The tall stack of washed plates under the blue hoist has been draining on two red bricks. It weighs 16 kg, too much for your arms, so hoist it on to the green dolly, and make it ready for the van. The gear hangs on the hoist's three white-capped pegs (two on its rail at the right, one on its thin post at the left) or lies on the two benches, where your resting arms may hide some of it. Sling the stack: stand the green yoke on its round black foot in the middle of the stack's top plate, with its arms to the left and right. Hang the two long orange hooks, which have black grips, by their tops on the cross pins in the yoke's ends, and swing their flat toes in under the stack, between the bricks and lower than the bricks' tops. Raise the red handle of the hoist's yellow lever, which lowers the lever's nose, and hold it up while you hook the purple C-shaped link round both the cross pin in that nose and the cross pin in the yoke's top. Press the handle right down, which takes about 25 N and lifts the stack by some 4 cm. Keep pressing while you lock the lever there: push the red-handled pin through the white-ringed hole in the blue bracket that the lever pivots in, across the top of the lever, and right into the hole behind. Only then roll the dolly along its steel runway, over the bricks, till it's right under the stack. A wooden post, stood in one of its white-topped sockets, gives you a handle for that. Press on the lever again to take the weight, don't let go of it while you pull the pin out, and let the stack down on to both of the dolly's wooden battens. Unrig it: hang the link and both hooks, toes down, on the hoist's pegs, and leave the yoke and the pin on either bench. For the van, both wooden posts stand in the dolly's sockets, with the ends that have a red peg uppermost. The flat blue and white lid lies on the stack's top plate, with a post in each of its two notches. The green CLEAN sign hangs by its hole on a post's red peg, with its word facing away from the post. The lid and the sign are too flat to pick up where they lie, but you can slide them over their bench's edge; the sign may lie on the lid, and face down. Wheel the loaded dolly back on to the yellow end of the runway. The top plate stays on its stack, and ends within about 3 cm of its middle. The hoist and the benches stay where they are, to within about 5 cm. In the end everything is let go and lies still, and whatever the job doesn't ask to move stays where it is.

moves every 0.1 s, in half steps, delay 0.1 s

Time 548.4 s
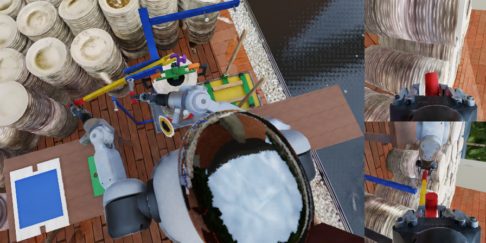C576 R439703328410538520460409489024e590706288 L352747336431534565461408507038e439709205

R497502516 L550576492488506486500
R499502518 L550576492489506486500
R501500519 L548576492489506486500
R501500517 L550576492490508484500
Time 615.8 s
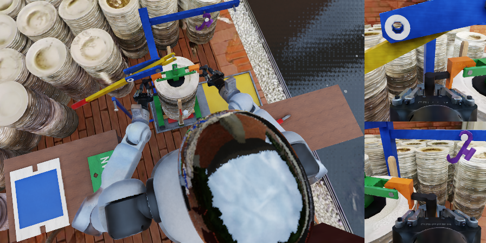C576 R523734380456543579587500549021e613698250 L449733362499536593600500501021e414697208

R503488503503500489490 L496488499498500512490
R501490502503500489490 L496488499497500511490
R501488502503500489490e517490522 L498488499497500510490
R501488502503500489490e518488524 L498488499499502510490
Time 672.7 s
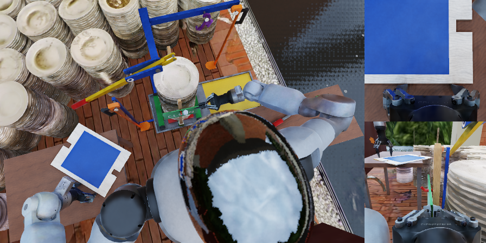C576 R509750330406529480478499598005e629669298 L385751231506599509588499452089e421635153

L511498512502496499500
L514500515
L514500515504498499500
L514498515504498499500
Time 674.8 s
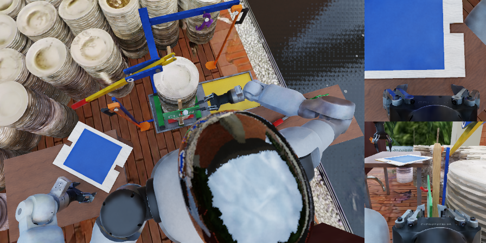C576 R509750330406529480479499598027e630669296 L387740232506599512589500455089e426632150

R556482508 L496440493
R558482515e521482477 L492444491
R526470489e525480472 L493472494
R505456462504500501500 L497492497
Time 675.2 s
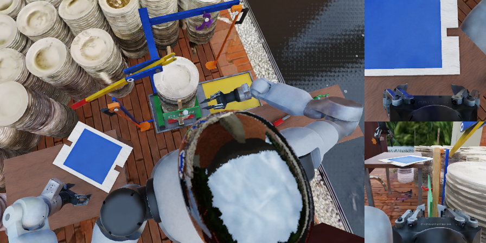C576 R518746331406529480479499598027e633666293 L386731231506599512589500455089e429629149

R497460460 Le493484502
R472476460512494502500 Le493482502
R451490456521494500500 L497500495
R443490452521494500500
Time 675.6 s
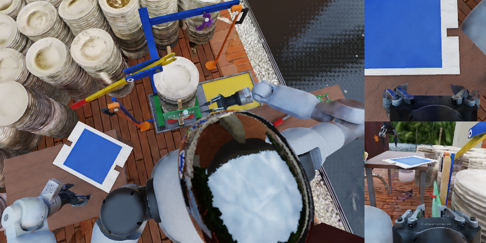C576 R513741323407531481476489597027e636662290 L387731231506599512589500455089e428627149

R444492450521492500500e499518481
R443494452523492501500e496524480
R441490453522494502500
R441492453524492505500
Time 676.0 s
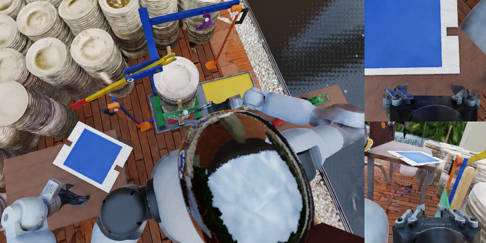C576 R502741314408535482472474592027e636666287 L387731231506599512589500455089e428627149

R437494454525492506500
R447496461519494506500
R447496461521492508500
R442504462527492508500
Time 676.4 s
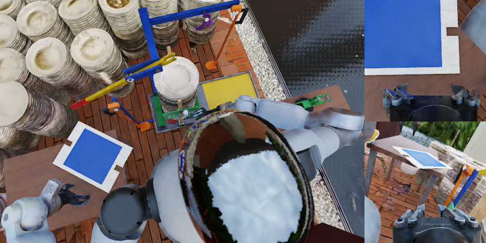C576 R492741307408535483468457584027e633671286 L387731231506599512589500455089e428627149

R453500467517494507500
R453500467518494510500e479540481
R445504469528494512500e471550477
R460500473514496510500
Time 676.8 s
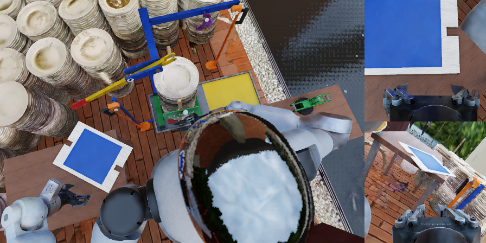C576 R481742300406532484467440573027e629679283 L386731231506599512589500455089e428627149

R463504478516494509500
R451510477528492512500
R437506467528490519500
R443512468526490518500
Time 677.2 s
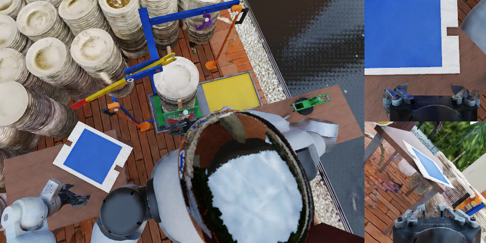C576 R471742295405526484470426560027e622687281 L386731231506599512589500455089e428627149

R443514473528492519500
R443514473528492519500
R444516471528490519500
R443516473528490519500
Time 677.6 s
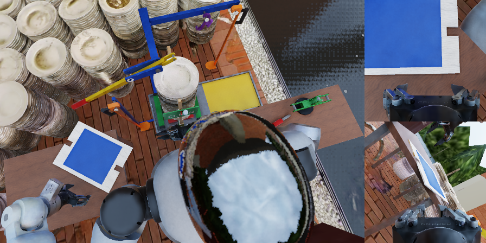C576 R459744289403516482478411540027e612696279 L386731231506599512589500455089e428627149

R445514475528490519500
R445516475528490517500e445526523
R448516478526492516500e448520528
R458514481523492513500
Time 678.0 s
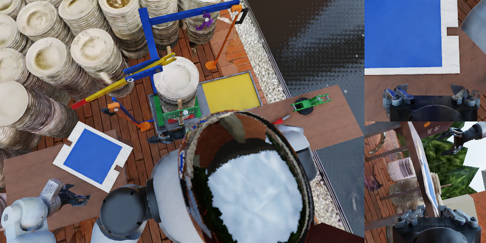C576 R448746284403506478489403520027e602702281 L386731231506599512589500455089e428627149

R467514484518494510500
R481508494509498505500
R483506495507498504500
R483506493510496507500
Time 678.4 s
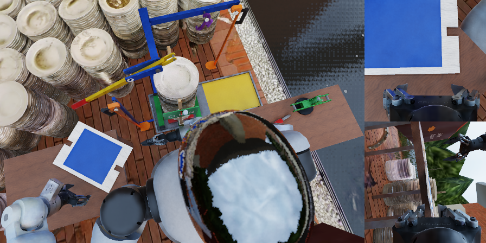C576 R443748282403504475494401510027e595705283 L386731231506599512589500455089e428627149

R481504492508496507500e478504518
R487508496507498504500e484500518
R489504497507498504500
R489504495506498502500
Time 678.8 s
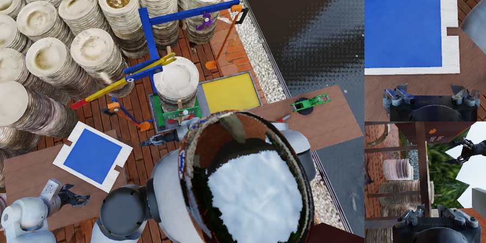C576 R439748280404501474498400505027e592706285 L386731231506599512589500455089e428627149

R489504495506498502500
R489502495507498504500
R492502498505498504500
R496502499
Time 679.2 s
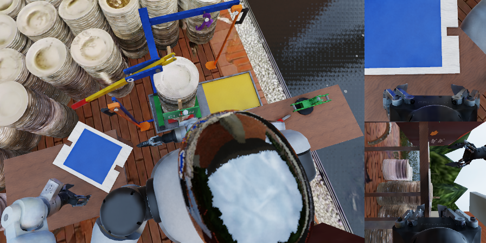C576 R438749279404500472500400501027e589706286 L386731231506599512589500455089e428627149

hold
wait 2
R477498493
R453496488
R464494489
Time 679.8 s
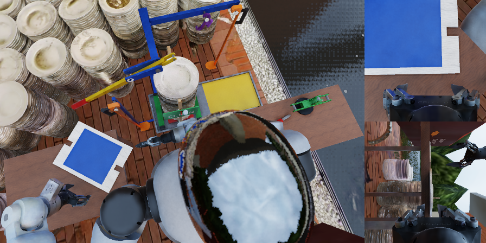C576 R433748278404500472500400500027e586707286 L386731231506599512589500455089e428627149

R471502491
R471506493
R464498489
R480502496
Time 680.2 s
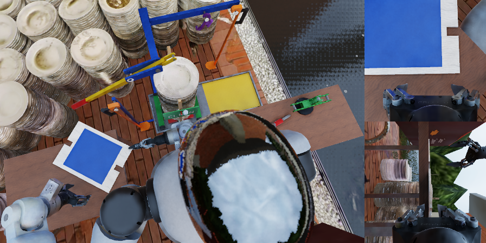C576 R426748276404500472500400501027e581709285 L386731231506599512589500455089e428627149

R486504498
R485504495
R481500494
R487502496
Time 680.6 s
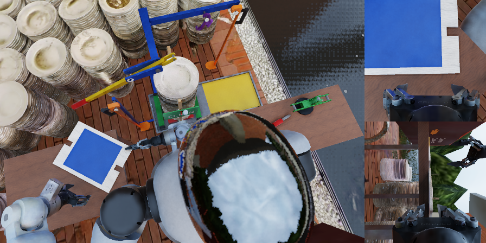C576 R423748275404500472500400501027e578710285 L386731231506599512589500455089e428627149

R490504499
R489502497
R489502497e488498513
R489502497e489498516
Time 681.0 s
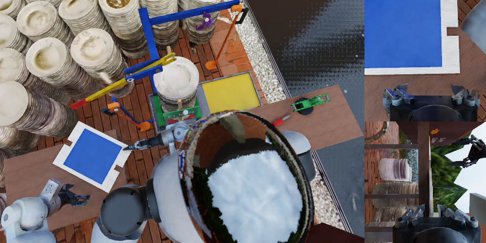C576 R421748275404500472500400501027e575710285 L386731231506599512589500455089e428627149

R494502500
R498500499500500500474
R499500502500500500474
R500500500500500500483
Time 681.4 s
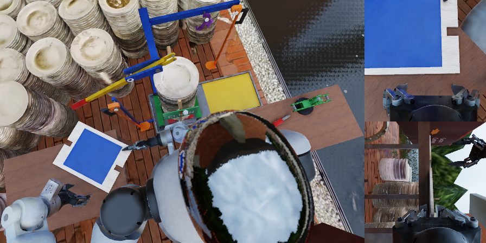C576 R420748274404500472500400500005e575710286 L386731231506599512589500455089e428627149

hold
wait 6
R517484507
R531468514
R540454520
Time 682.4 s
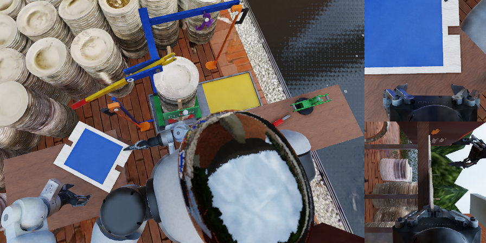C576 R423747276404501472499400500005e578709287 L386731231506599512589500455089e428627149

R536444519499498502496
R537436517
R540432520
R544430519
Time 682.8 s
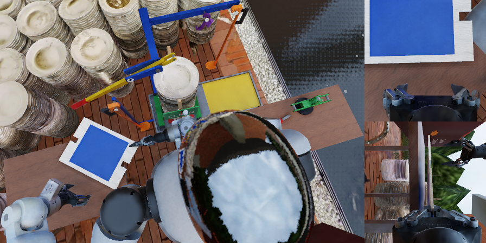C576 R432739280404502472498400500005e589705290 L386731231506599512589500455089e428627149

R546428520
R550424521
R554424522499498504496
R561420520496500501496
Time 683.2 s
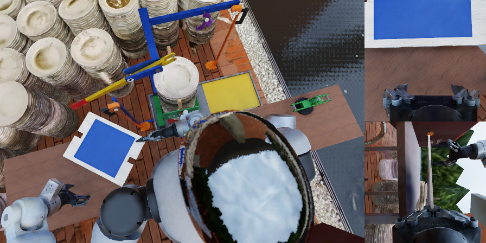C576 R443728284404502471497400500005e601698291 L386731231506599512589500455089e428627149

R563418519494502500496
R571416515492506500496
R574416512490508499496
R578418511489510497496
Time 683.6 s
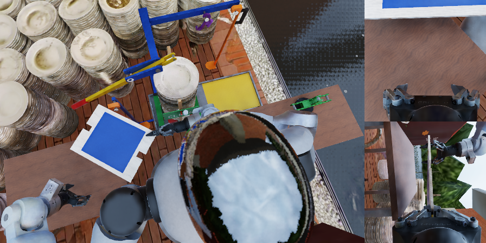C576 R458716289403505475494400506005e617687291 L386731231506599512589500455089e428627149

R579420509487510496496
R571432507489510497496
R563444504490512497496
R555452504490512497496
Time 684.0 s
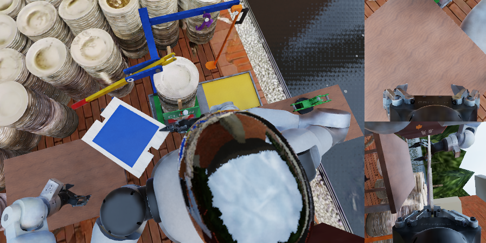C576 R473705292402508484489402515005e632671288 L386731231506599512589500455089e428627149

R557458505492512498496
R560462508496514499496
R560468508497514497496
R560476508499516498496
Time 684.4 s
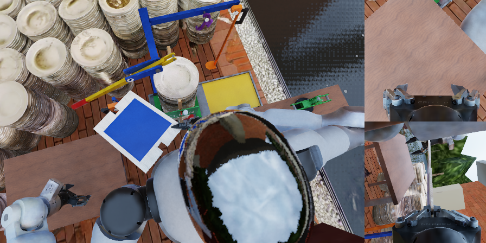C576 R486700294401512494487403520005e641654285 L386731231506599512589500455089e428627149

R564480511501518498496
R560488508501516498496
R559494511502516499496
R561500518507518498496
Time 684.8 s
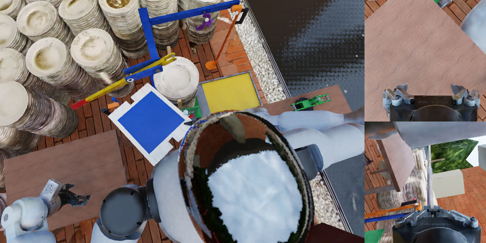C576 R499699298401514507488403520005e646635283 L386731231506599512589500455089e428627149

R559506518507518496496
R554508522507520496496
R553510531509522497496
R547512531509520497496
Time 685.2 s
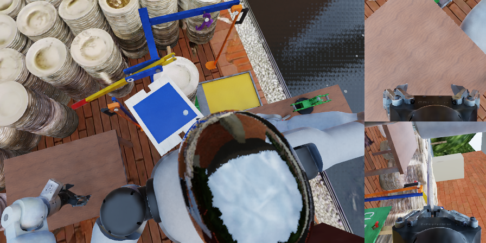C576 R511701305404517523487402515005e646625283 L386731231506599512589500455089e428627149

R537518542511520497496
R530520555513522498496
R522516551511520499496
R505514552509518505496
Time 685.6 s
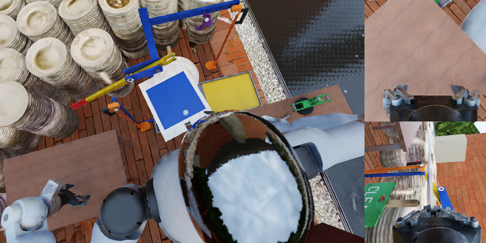C576 R518706315409518539485402510005e646627283 L386731231506599512589500455089e428627149

R492514562512520510496
R489508551510514507496
R485506552508512509496
R478506558509514511496
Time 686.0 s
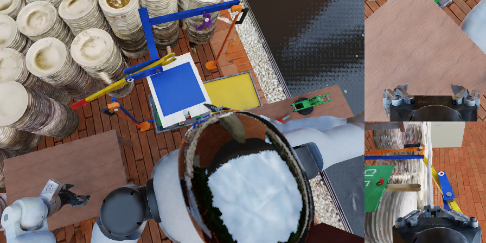C576 R517710325414511549490401506005e646638282 L386731231506599512589500455089e428627149

R483502543508510509496e496562478
R487504536505508506496e494550477
R485504535504508507496
R485502535504508507496
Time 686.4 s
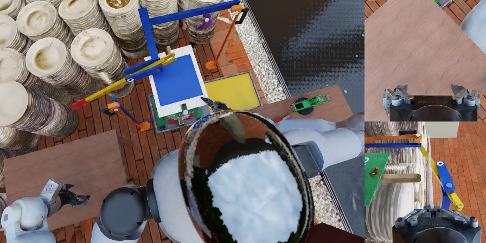C576 R513713333417506555495400503005e645648279 L386731231506599512589500455089e428627149

R490498526505506506496
R491496522503504505496
R490496520503504505496
R492494521503504505496
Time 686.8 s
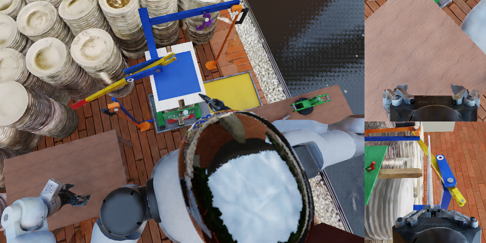C576 R512714337419504558497400502005e643655278 L386731231506599512589500455089e428627149

R493494517
R493494517
R492494514503502503496
R492492514503502503496
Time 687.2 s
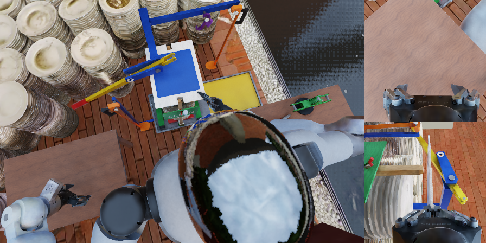C576 R511715340420503560498400502005e642658278 L386731231506599512589500455089e428627149

R494492515503502503496
R495490509
R496490505
R497490503
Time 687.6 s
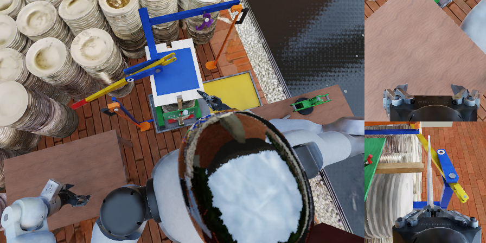C576 R511715341420502560498400502005e642660278 L386731231506599512589500455089e428627149

R497490503
R495488503
R496488501
R498490501
R498492499
R498496499
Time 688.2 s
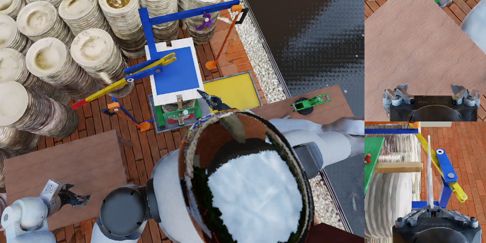C576 R510714341420501561499400501005e641660277 L386731231506599512589500455089e428627149

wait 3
R500504500
R500510500501502502496
R500514500
R502516499
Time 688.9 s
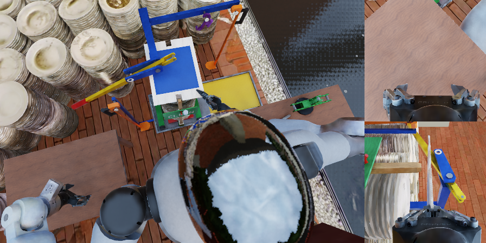C576 R510715341421499561501400500005e641661277 L386731231506599512589500455089e428627149

R505516497
R503516497
R501518496
R501516496
